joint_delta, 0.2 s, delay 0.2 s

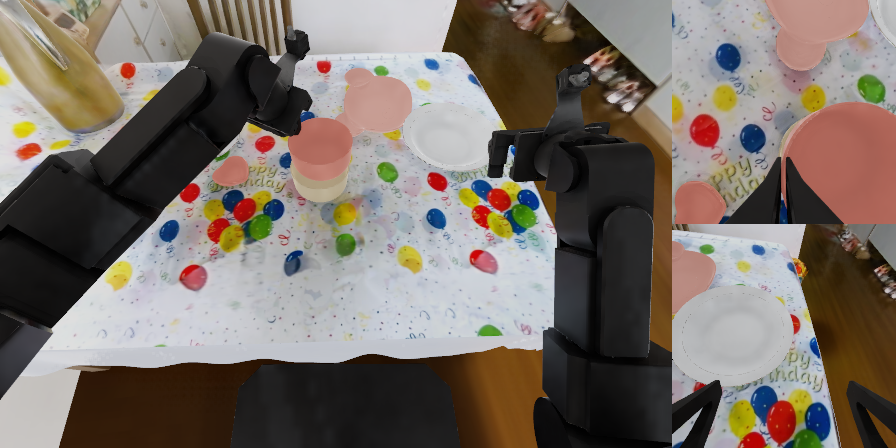R joints -8 11 -3 -117 -3 0 70, 560 -277 129, 82 -12 -57, -4 -99 14, 99. L joints 43 -24 -46 97 45 17 -82, 613 93 115, 38 -28 -88, -52 -85 4, 3. Torso joints 100. Base. Camera 215 25 473, 50 0 -86, 0 -100 0

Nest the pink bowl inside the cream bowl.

L509482463487511507534497 B500500500
